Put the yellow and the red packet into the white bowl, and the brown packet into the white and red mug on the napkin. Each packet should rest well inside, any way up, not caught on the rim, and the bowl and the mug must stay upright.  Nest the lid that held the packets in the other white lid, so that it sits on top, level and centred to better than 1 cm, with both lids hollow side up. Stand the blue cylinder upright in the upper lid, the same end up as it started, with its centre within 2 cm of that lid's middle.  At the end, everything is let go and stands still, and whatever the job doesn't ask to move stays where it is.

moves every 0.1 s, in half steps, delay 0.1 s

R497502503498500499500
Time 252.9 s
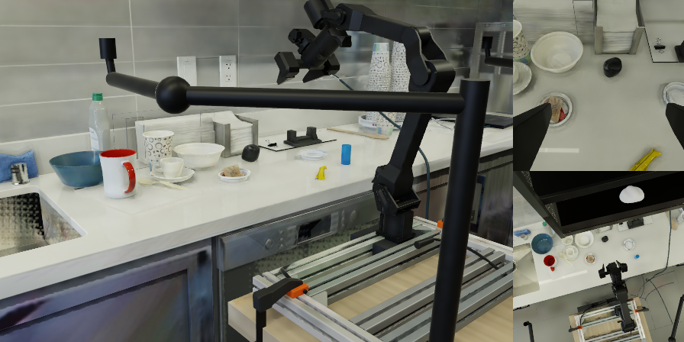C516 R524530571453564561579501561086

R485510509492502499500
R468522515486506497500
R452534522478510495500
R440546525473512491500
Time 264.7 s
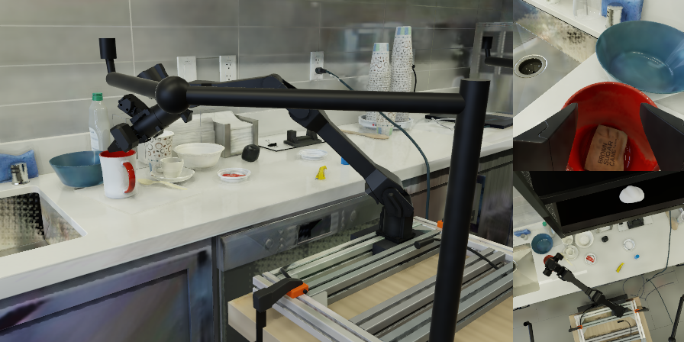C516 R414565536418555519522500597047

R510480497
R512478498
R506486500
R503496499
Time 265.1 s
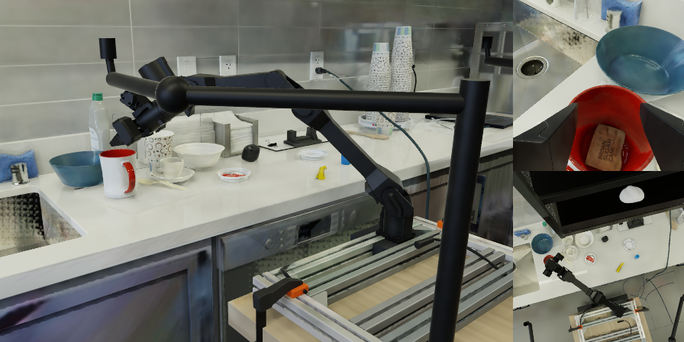C516 R415562535418555519522500597047

hold
hold
R505502509498502499500
R524506536495510496500
R553514571491522490500
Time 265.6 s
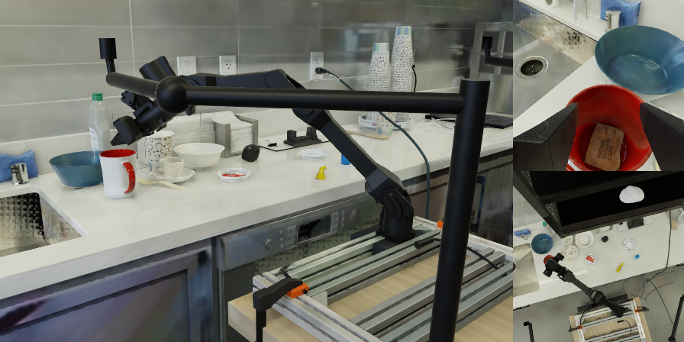C516 R417562538419556520524501597047

R584522606486534486500
R613528626481544484500
R645534637477552482500
R674540635476558479500
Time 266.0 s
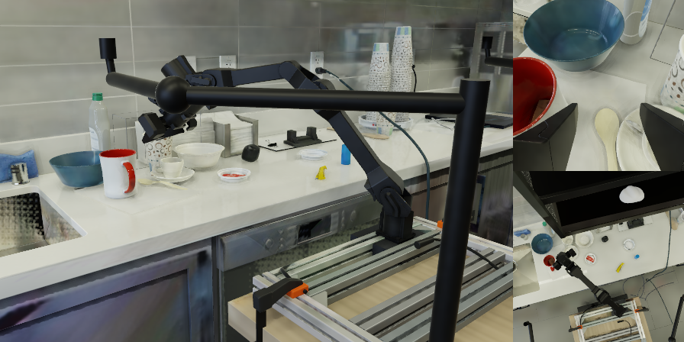C516 R439567561434567534551508585047

R700546624474564479500
R719548604473568481500
R729550580473570482500
R733550554474570483500
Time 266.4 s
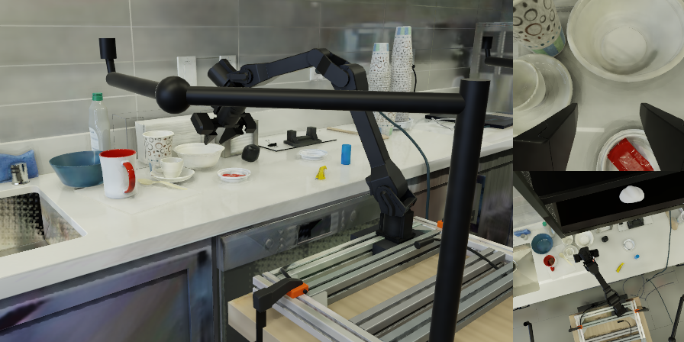C516 R482575582463581545585511551047

R727550525476568486500
R714548500477564487500
R690544480479558487500
R660540468483550489500
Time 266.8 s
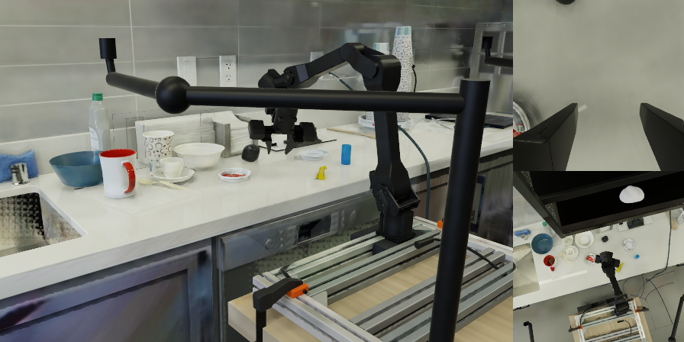C516 R529584583494591541600505503047

R629534464486542492500
R593524469490530494500
R554514479495518496500
R521504491498508499500
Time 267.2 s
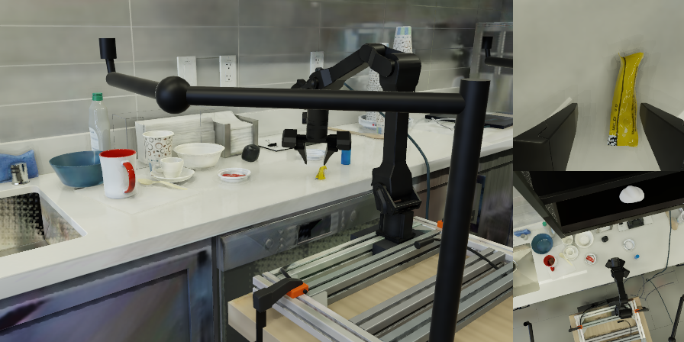C516 R545588577505593535599501484047

R505500498
hold
hold
hold
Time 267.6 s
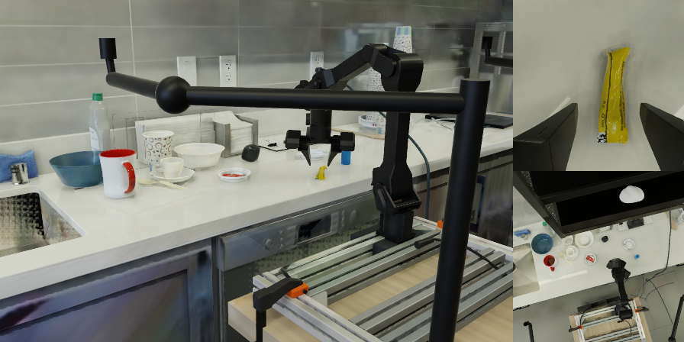C516 R546588577505593535599501484047

hold
R502506505
R503512508500502500500
R506516507
R505514504500502500500
R507512505501502498500
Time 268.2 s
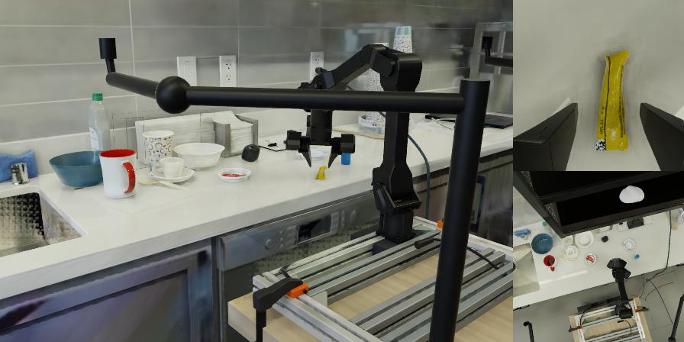C516 R546590578505593535598501482047

R505512504
R505512504498504499500
R503508503
R501506503500500500495
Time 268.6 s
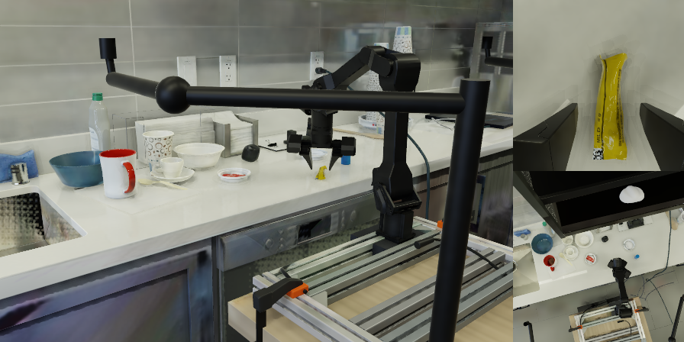C516 R547592579506593535598501480047

R501508503500500500495
R501510503
R502510501
R502510501
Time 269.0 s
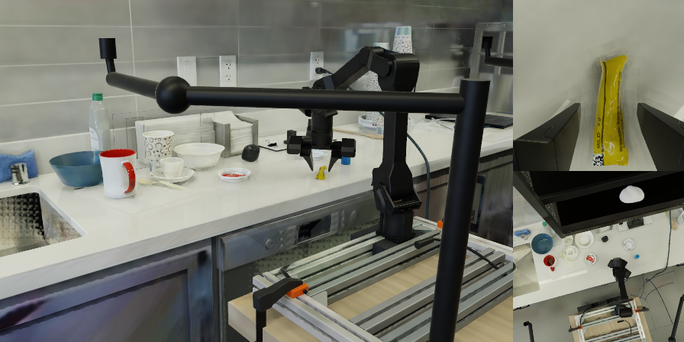C516 R547593580506593535598501480043

R499510502
R499510502
R502512501
R502512501
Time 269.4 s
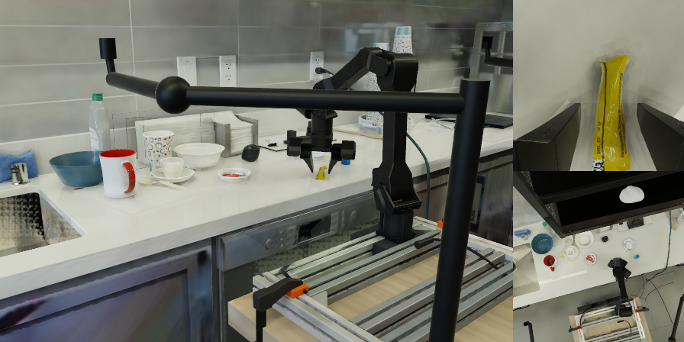C516 R547595580506593535598501480042

R501510503
R500506500
R501506498
R500506500
R500504500
R501504498
R500504500
R500506500
R500504500
R501504498
R500504500
R502506501
R500504500
R501504498
R500504500500500500495
R502506501498500499495
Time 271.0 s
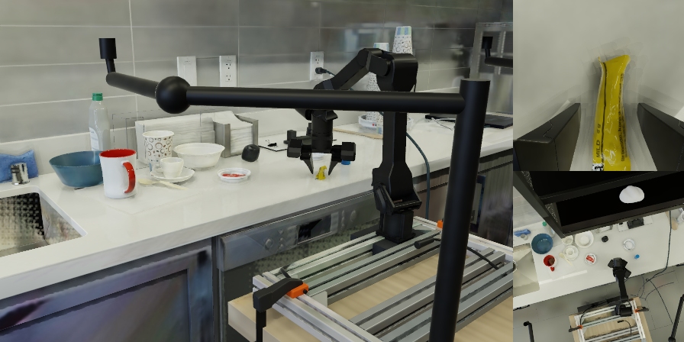C516 R548596580507593536598501480037

R501506498498500499492
R498502499500500500492
R501504498498500499495
R498504499498498499492
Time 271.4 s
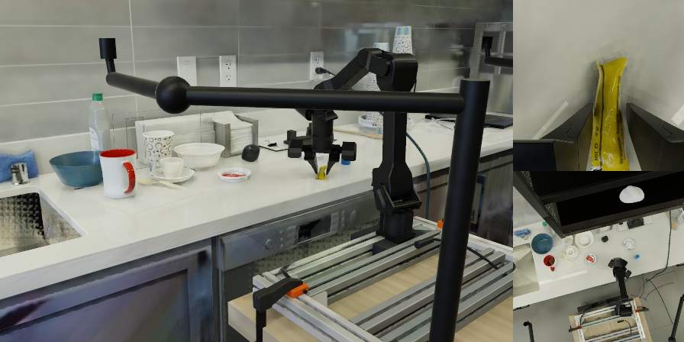C516 R548596580507593536598501480026

R501504498500500500492
R503504497498500499492
R501504498498500499492
R501502498498500499492
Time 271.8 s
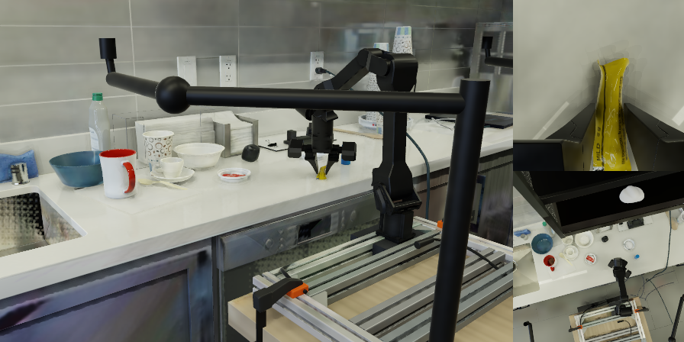C516 R548596581507593536598501480018

R499504497500500500493
R500502500500500500495
R501504498498500499495
R499492497498500499506
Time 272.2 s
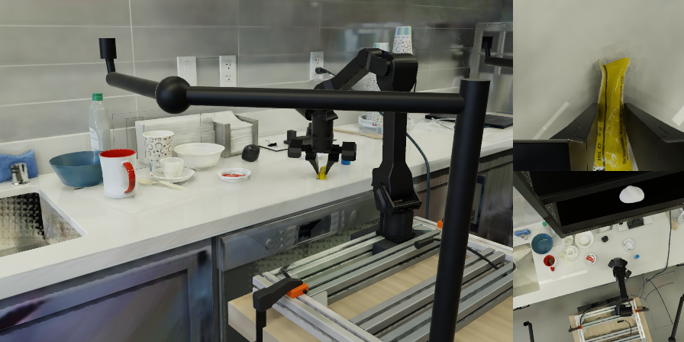C516 R548596581507593536598500480017

R499478497
R498478499
R501476498
R502472496
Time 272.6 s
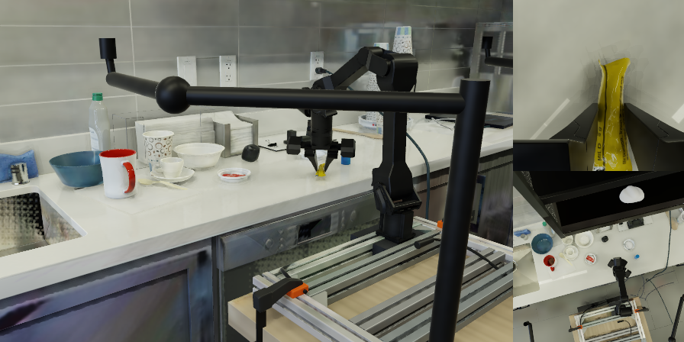C516 R547593580506594534598501481017

R500468494
R500474494
R502486496
R503494499
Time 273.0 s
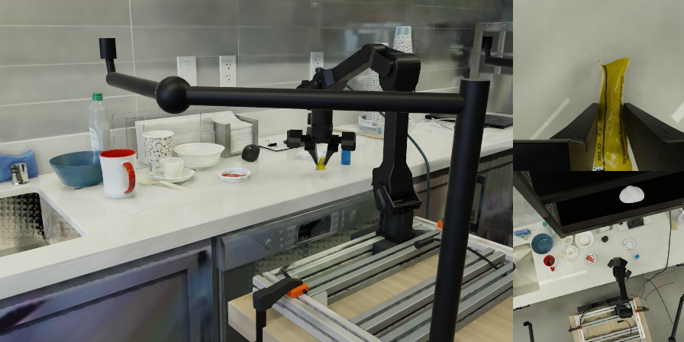C516 R547588579506594534598501481017

hold
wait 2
R494496504502496501500
R470488520506488502500
R438480542507478503500
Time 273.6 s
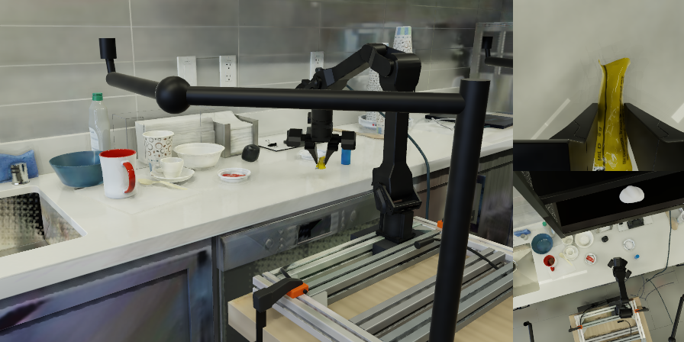C516 R545587581505593536599502483017

R406474557511466505500
R379470563515456506500
R355466564519448508500
R339464562520444508500
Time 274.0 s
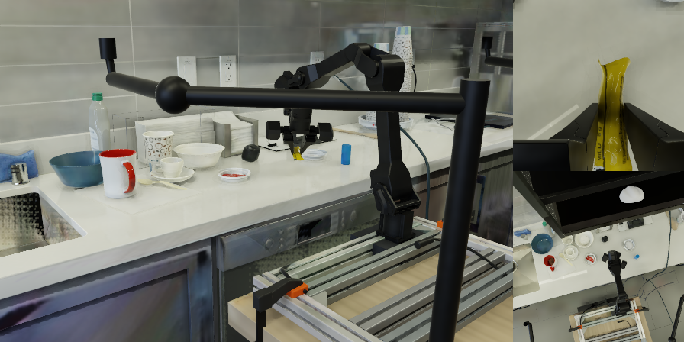C516 R522582593490589544599506512017

R327464553522442509500
R324470539523442507500
R328474525525444508500
R338476510525448508500
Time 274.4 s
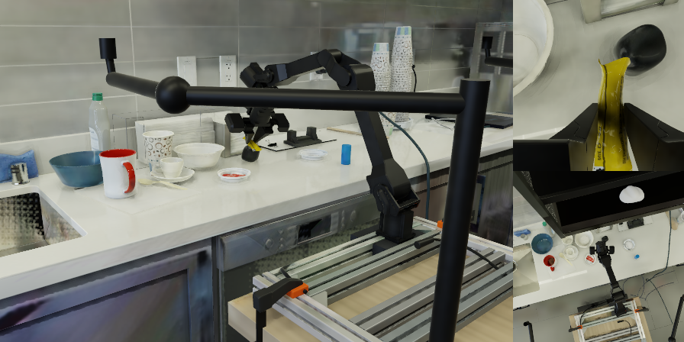C516 R484576602463580548583506555017

R358482498523454507500
R380486492521462506500
R413492491516470504500
R448494494510482502500
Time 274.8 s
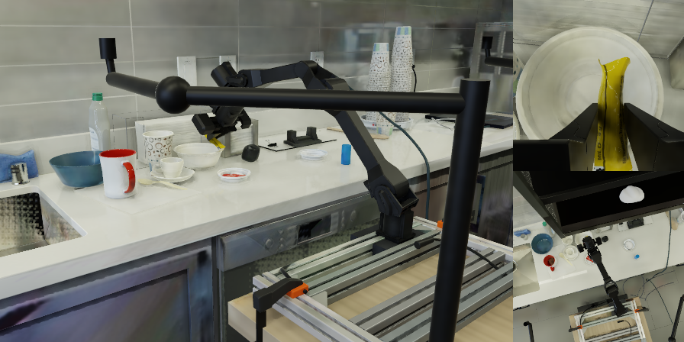C516 R463575601449573546568501573017

R481496499504494500500
hold
hold
hold
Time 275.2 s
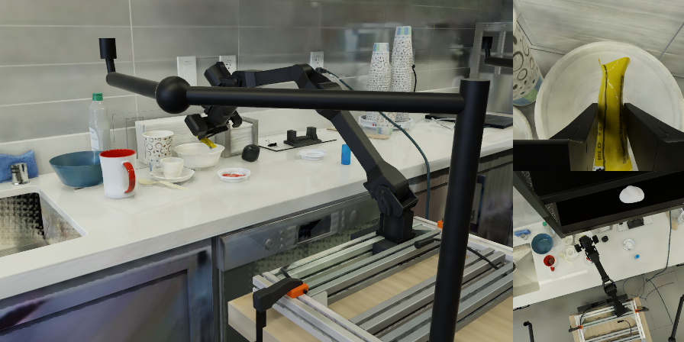C516 R460574601447572545565500576017

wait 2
R493506508
R488514514
R484518517
R485516516
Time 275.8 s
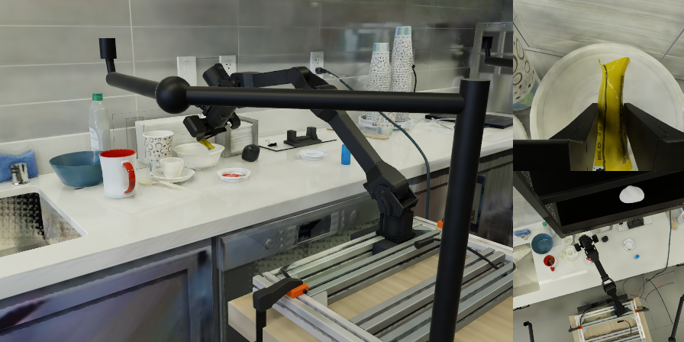C516 R458577603447572546565500576017

R489518511
R493526506
R494530504498500499500
R494532504497500497500
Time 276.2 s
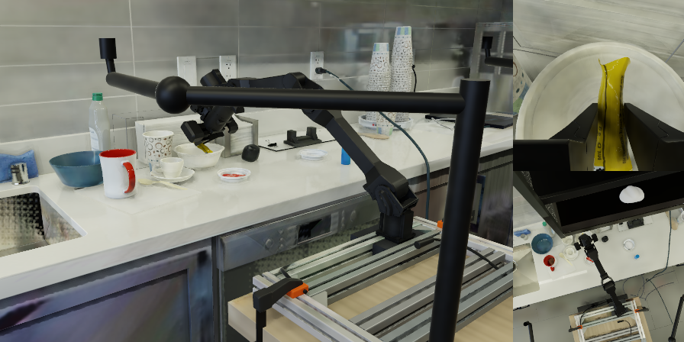C516 R457581605448572546566500576017

R497520503
R500510500
R500508500
R500508500
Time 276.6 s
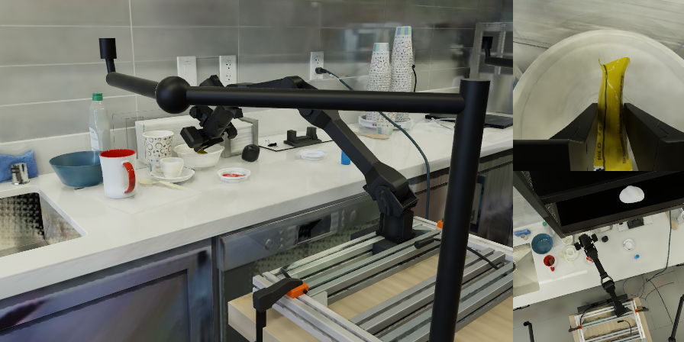C516 R456585605449573545566500576017

R500504500
R500502500500500500524
R500502500500500500524
R500502500500500500514
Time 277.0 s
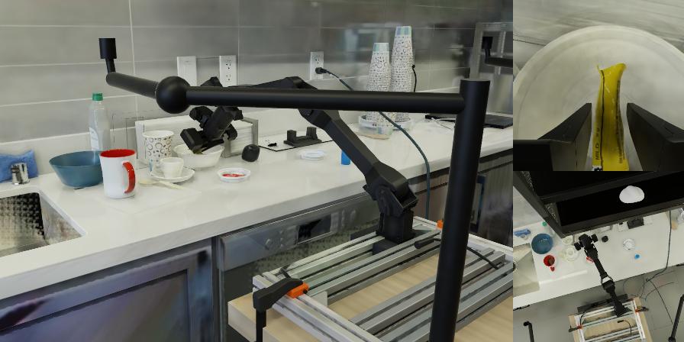C516 R456585605449573545566500576044

hold
hold
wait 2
R503488497
R507476494
